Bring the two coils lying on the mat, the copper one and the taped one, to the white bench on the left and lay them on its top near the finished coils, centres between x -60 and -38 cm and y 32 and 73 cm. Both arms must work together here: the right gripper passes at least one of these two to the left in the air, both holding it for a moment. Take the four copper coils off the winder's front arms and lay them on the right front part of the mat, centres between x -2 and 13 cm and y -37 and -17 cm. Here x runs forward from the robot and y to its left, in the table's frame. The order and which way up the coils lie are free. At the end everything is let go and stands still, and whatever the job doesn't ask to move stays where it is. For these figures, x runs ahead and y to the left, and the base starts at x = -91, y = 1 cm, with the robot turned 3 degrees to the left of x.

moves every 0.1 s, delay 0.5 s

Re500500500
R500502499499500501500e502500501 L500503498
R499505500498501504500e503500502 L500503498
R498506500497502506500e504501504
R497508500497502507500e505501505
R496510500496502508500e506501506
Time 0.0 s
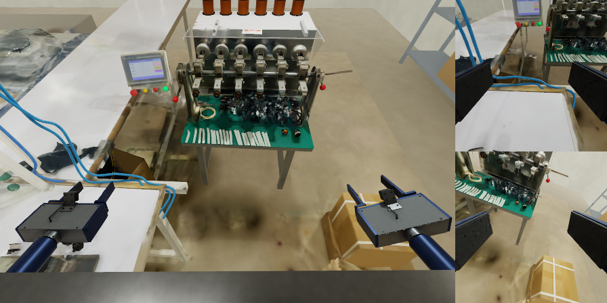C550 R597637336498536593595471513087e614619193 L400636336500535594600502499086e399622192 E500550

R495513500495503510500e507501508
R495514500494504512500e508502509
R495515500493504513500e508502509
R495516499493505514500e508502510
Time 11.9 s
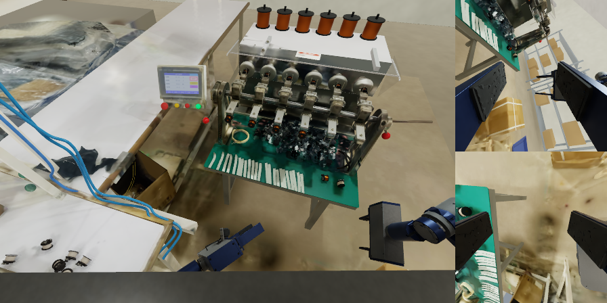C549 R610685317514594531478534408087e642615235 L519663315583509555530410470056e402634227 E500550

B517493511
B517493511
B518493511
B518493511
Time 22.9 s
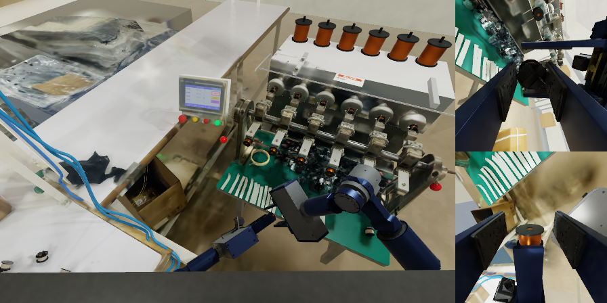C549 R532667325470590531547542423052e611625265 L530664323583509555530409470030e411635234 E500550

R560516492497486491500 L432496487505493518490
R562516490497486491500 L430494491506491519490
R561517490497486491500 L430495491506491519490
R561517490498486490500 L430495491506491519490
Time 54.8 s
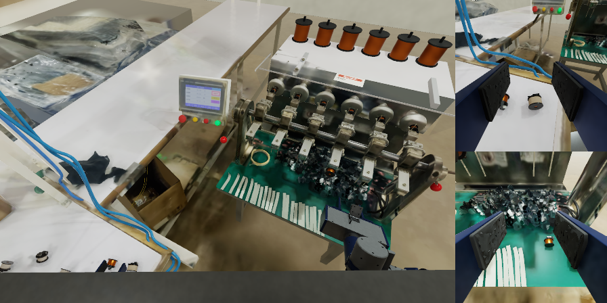C549 R592663338541549577589499454053e629617261 L420658288513534593599500486046e419584162 E500550

R496494504
R498498502
hold
hold
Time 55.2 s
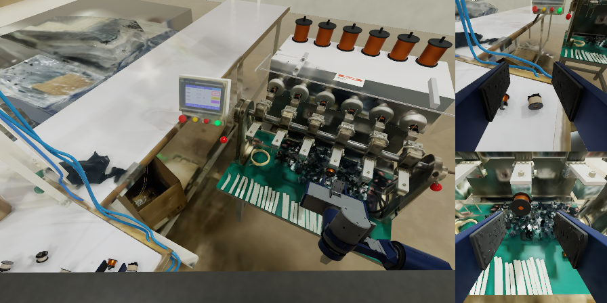C549 R580650348541547578588501453053e618619270 L420658288513534593599500486046e419584162 E500550

hold
hold
R505504508
R511509516
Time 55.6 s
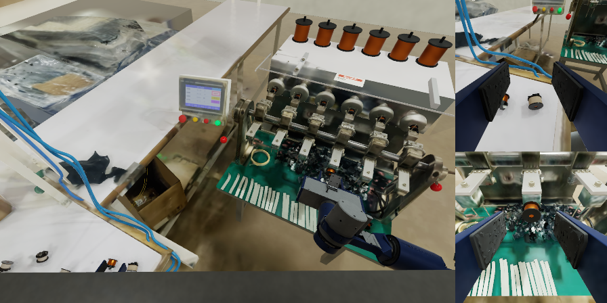C549 R579648349541547578588500453053e616619272 L420658288513534593599500486046e419584162 E500550

R512510517501499500500
R511510516
R508508512
R506505509
R502503506
R501501503
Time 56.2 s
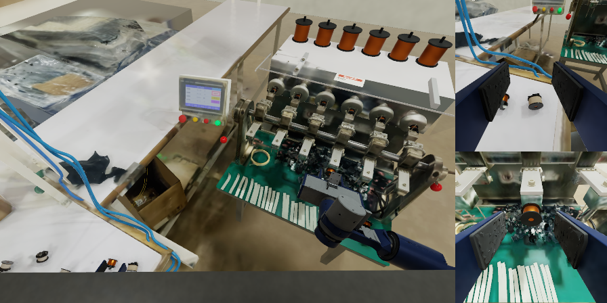C549 R582651353541547578589500454053e618618273 L420658288513534593599500486046e419584162 E500550

R501501501500500500464
R501500501500500500464
R500500500500500500485
R500500500500501500490
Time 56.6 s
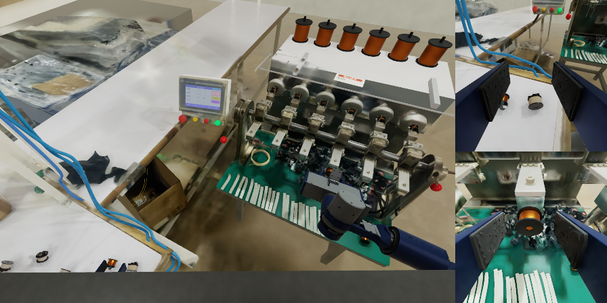C549 R585654358540547579589500454053e620617273 L420658288513534593599500486046e419584162 E500550

R500500500500501500490
R500500500500500500489
hold
hold
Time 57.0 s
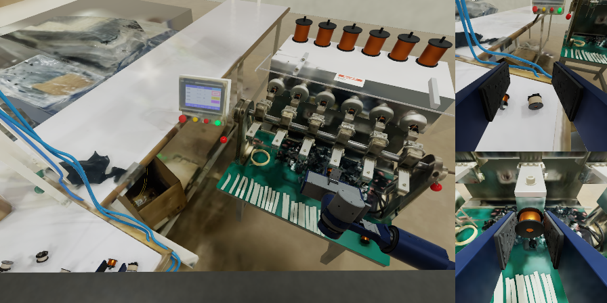C549 R585654359540547579589500454029e620617273 L420658288513534593599500486046e419584162 E500550

R496500492
R492500484
R491504475
R491508469
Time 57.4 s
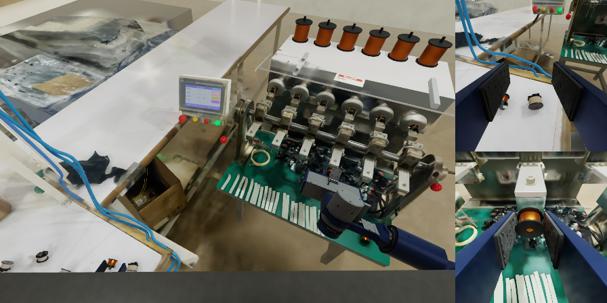C549 R585654359541547578589500454029e619617272 L420658288513534593599500486046e420584162 E500550

R502518471
R514527476
R526537475498500500490
R532545473
R535548472
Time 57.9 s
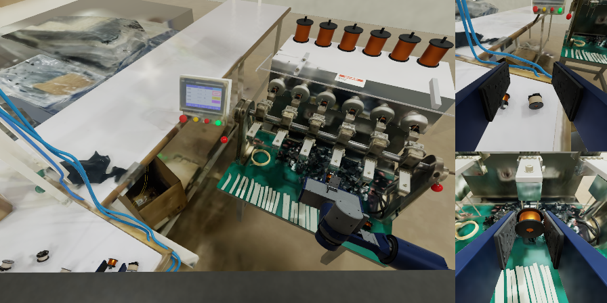C549 R582656349541547578589500454029e620619269 L420658288513534593599500486046e419584162 E500550

R535548472498499500490
R533546475
R530545478
R521538486
